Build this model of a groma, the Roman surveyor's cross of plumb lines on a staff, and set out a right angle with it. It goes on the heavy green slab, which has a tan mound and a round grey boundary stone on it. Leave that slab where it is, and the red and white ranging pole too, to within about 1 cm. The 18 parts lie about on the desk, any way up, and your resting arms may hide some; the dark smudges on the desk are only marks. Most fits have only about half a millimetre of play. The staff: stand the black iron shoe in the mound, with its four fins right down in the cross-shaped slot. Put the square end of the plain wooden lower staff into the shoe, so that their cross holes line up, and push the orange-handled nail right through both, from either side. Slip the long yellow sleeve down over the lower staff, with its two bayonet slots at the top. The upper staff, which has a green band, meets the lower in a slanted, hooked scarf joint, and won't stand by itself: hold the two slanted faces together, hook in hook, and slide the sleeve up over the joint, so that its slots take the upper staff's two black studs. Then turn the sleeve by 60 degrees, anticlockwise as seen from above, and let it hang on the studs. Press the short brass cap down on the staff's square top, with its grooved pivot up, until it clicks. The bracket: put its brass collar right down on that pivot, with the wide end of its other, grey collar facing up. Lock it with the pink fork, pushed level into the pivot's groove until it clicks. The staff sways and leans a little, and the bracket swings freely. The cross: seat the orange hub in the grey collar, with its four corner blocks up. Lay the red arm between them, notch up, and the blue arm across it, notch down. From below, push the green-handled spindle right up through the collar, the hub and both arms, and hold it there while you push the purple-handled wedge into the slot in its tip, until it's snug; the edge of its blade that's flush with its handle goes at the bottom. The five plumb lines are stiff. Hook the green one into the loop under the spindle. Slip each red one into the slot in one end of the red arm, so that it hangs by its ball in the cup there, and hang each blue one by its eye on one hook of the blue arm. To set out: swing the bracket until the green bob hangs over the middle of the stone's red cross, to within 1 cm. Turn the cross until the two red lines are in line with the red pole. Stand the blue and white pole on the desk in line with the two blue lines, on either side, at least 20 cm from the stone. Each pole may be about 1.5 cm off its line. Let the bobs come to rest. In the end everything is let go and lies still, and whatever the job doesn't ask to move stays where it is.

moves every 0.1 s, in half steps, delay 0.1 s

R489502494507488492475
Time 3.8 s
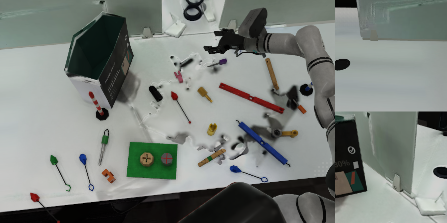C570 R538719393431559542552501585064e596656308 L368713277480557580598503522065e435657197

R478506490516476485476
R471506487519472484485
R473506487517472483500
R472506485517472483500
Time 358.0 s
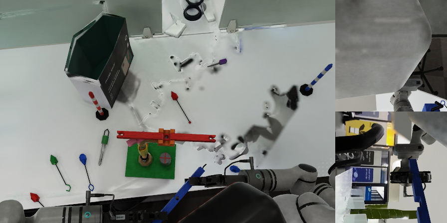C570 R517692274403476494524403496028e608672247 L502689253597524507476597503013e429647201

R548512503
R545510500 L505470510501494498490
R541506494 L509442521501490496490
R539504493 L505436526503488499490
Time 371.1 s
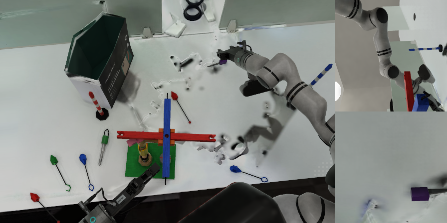C570 R553735395480573566405500470041e600664299 L497679280571504571493600501028e444661171

R501498503
R501498503
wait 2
R506522485502498501500
R511544472503498503500
R513552464
R507536475500498500500
R499528491
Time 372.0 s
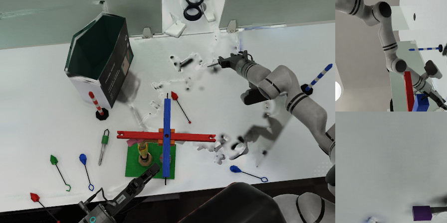C570 R554742391478571567405499469041e601667294 L497679280571504571493600501028e444661171

R499530502
R496526505501500503500
R492518503
R496516500
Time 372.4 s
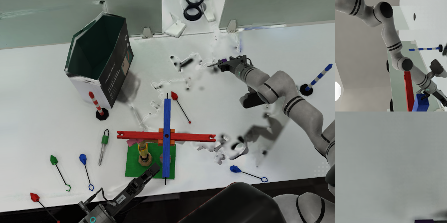C570 R555747391477570567405499469041e599668294 L497679280571504571493600501028e444661171

R493512502
R493512506
R495512509
R493508508
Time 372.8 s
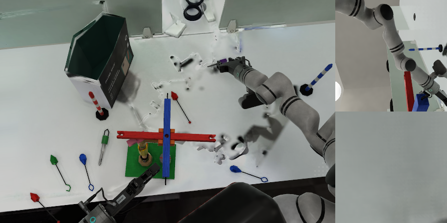C570 R554750392477570567405498469041e596668295 L497679280571504571493600501028e444661171

R494504504500498500460
R496502500500498500460
R502498501501500498474
R504498501501500498476
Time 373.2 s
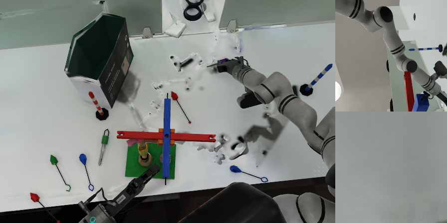C570 R553751393477570567405498468025e595667297 L497679280571504571493600501028e444661171

R500500500500500500476e504494506
R501502498500500500476
R503498503
hold
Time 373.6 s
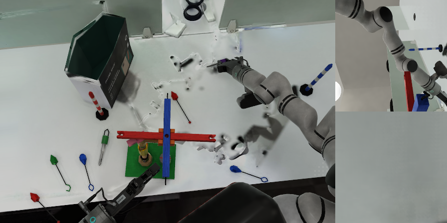C570 R553751393477570567405498469025e596667297 L497679280571504571493600501028e444661171

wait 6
R501476498
R501452498
R509460471
R516480442
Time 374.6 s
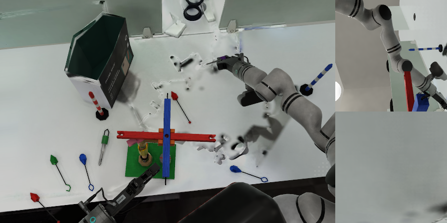C570 R552744392476570568405499468025e599667295 L497679280571504571493600501028e444661171

R518498430
R514500430e535510447
R512498428e532508444
R513500426
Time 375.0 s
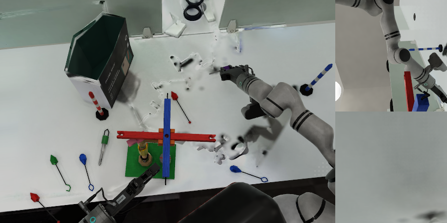C570 R554742379476570568405499468025e606669284 L497679280571504571493600501028e444661171

R511504453
R508504452
R506496438
R508502424
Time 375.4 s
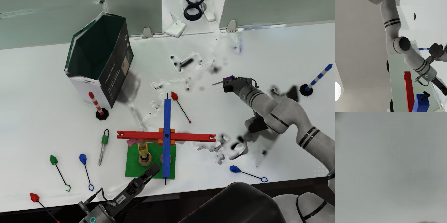C570 R556741368476570568405499468025e610671274 L497679280571504571493600501028e444661171

R508502452
R509506454e510498461
R507508447e510496452
R508512445
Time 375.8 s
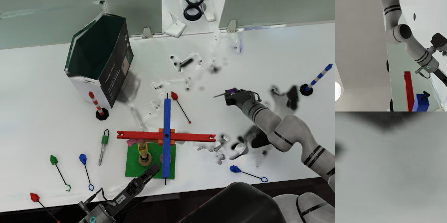C570 R557741356477570567405499468025e612671264 L497679280571504571493600501028e444661171

R504506461
R501514479
R501522492
R501524496
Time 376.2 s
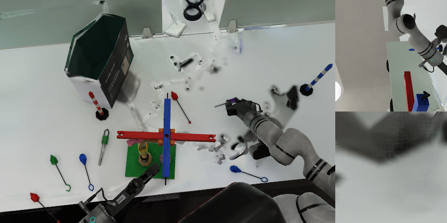C570 R558744350477570567405499468025e612672257 L497679280571504571493600501028e444661171

R499518497
R499516497
R500514500e500500506
R502508501e505498508
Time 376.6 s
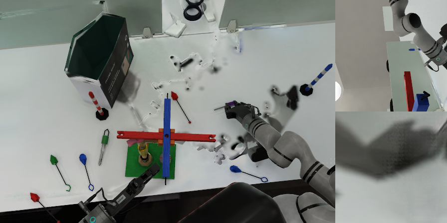C570 R558748349477570567405499469025e610672256 L497679280571504571493600501028e444661171

R499508502
R499512502
R500508500
hold
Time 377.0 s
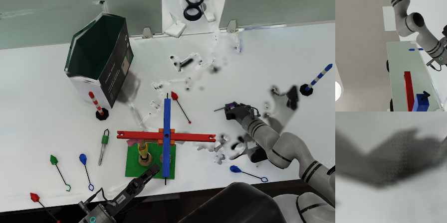C570 R558751349477570567405499468025e610673257 L497679280571504571493600501028e444661171

hold
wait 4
R500500500500500500514
R500500500500500500510
R500500500500500500507
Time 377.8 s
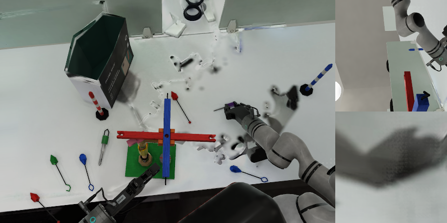C570 R558750349477570567405499468030e610673257 L497679280571504571493600501028e444661171

hold
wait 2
R504480491
R508460479
R510452474
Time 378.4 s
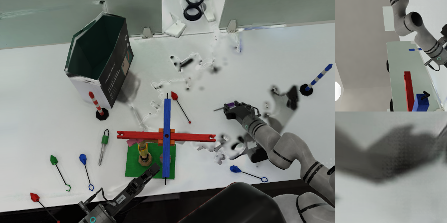C570 R558747348476570568405499468034e611672256 L497679280571504571493600501028e444661171

R514454473
R508476484
R507498492e511492504
R501502496e508494507
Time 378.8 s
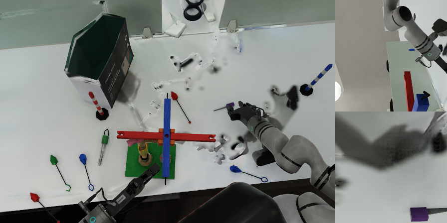C570 R559740345476570568405499468034e615669253 L497679280571504571493600501028e444661171

hold
hold
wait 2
L482520513499502513506
L462540526501506526506
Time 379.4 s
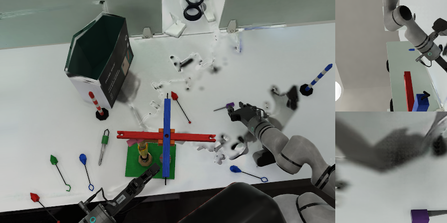C570 R560740344477570567405499469034e616668254 L497679280571504571493600501028e444661171

L465534525502506524500
L470532523502506524500
L463542524501508530500
L469532520500504522500
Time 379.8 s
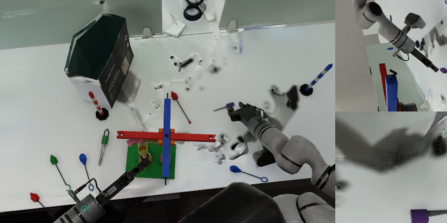C570 R559740344477570567405499468034e616668254 L489688285571518568474596502033e438658179

L473532522502506524500
L465546525502508533500
L476528519500504522500
L478530519500504522500
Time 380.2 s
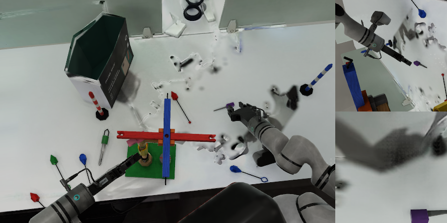C570 R559740344477570567405499468034e616668254 L482696290569531565456590504033e434655187

L469546527503506531500e494496534
L459552536503506537500e494496538
L465548536503506537500
L464546538504506536500
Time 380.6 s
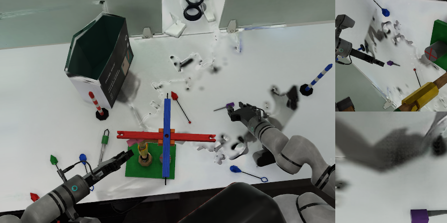C570 R559740344477570567405499468034e616668254 L475705295563546563437577507033e432654193

L465550536504506536500
L465548540503504537500
L469546542503504537500
L466544545503504537500
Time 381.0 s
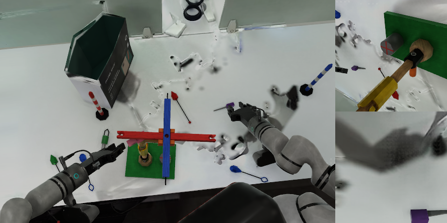C570 R559740344477570567405499468034e616668254 L468715301552558562421560510033e431652200

L466544545501504537500
L470540546501502537500
L471540547501502537500
L485522528502504522500
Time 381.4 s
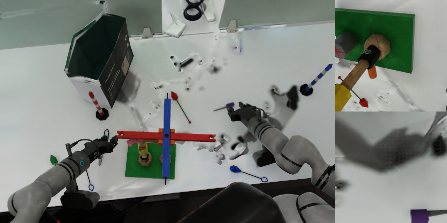C570 R559740344477570567405499468034e616668254 L459726311533571562406533511033e432649210

L488516525501504520500
L481524527500502523500
L486520531502504524500e515500534
L495512519499502513500
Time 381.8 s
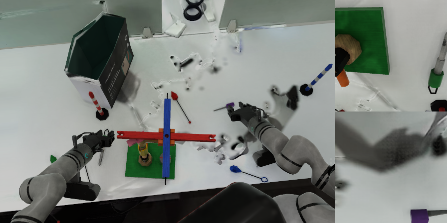C570 R559740344477570567405499468034e616668254 L454731316522576561402518513033e433647217

L497512514500502511500
L492512514499500513500
L494512515500502511500
L497508514501502509500
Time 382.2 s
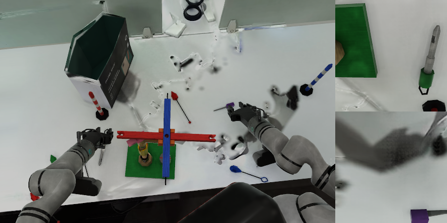C570 R559740344477570567405499468034e616668254 L452733319516578561401510512033e435647221

L496510509499500508500
L498508512498502510500
L497508514501502509500
L498506510502502507500
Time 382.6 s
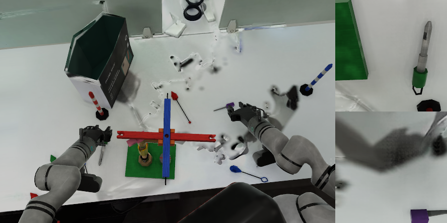C570 R559740344477570567405499468034e616668254 L451735321511579560401504513033e437647224

L500506504
L503502503
hold
hold
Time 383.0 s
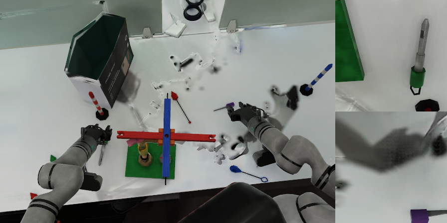C570 R559740344477570567405499468034e616668254 L450736322509579561401501513033e438647225

hold
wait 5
L498522482
L496540466
L496548460498502499500
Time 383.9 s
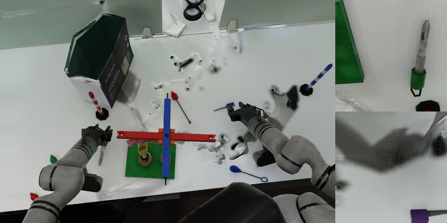C570 R559740344477570567405499468034e616668254 L450738321508579561401500513033e438648224

L501530475
L499526491
L502526501
L505524504
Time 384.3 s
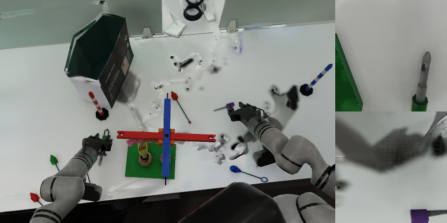C570 R559740344477570567405499468034e616668254 L450744317509579561401500515033e438652221

L505520504
L503516503
L503514503
L502512505499498497494
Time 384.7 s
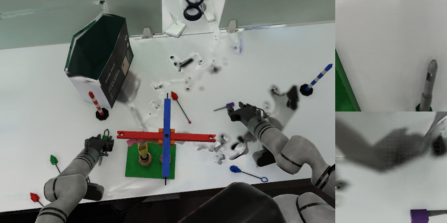C570 R559740344477570567405499468034e616668254 L450749317509579561401500515033e442655223

L503512508499498497494
L505510508
L505506504501500498471
L504502500500500500471
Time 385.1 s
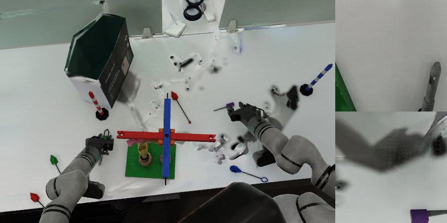C570 R559740344477570567405499468034e616668254 L450751319509579560401500514028e445657225

L501500498500500500482
L501500498500502500481
L501500498499498497481
hold
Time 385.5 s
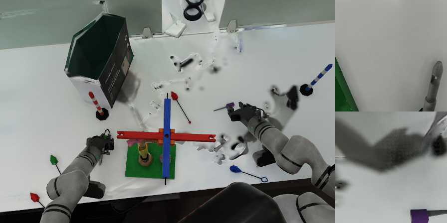C570 R559740344477570567405499468034e616668254 L451751319510579561401501515019e445657225

hold
hold
hold
L498464499
L498430499
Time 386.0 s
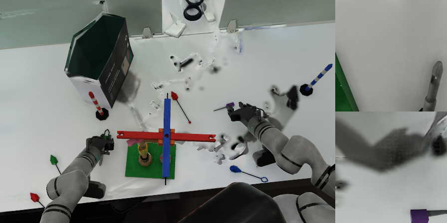C570 R559740344477570567405499468034e616668254 L451750318510579560401502513019e444656225

L490434492502494507490
L487466489502490507490
L499472480500488506490
L501488470499472502490
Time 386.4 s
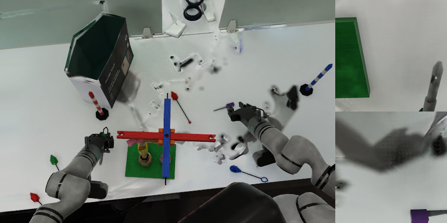C570 R559740344477570567405499468034e616668254 L452740317506579561400502506019e437650221

L503508465500470504490
L507532460497472503490
L511534472498476499490
L512530481498482499490
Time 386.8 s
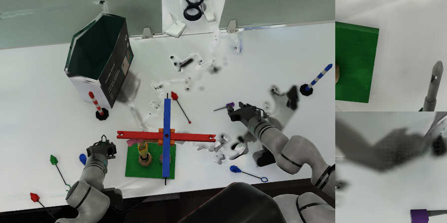C570 R559740344477570567405499468034e616668254 L452742310491580560401500484019e441659215

L510526491500492500490
L505522498
L499522497
L503518499
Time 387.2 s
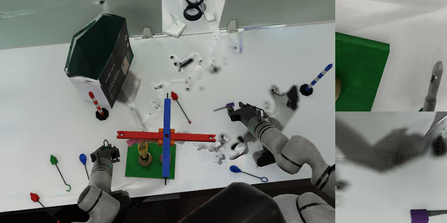C570 R559740344477570567405499468034e616668254 L453747308487580559402500479019e445664213

L503516499
L503514499
L503514499
L503514499
